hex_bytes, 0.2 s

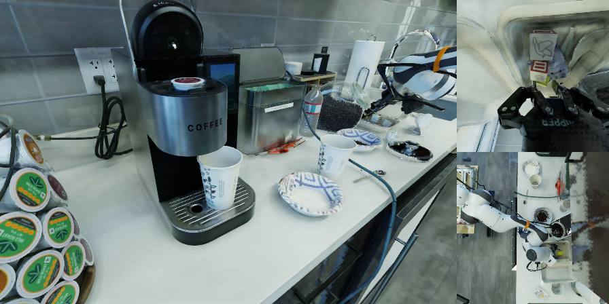R 636 340 966, -32 82 48, -84 -1 -55, 45. Camera 373, 1 49 87, 100 -2 0

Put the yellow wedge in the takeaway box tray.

7777FE652800882806385
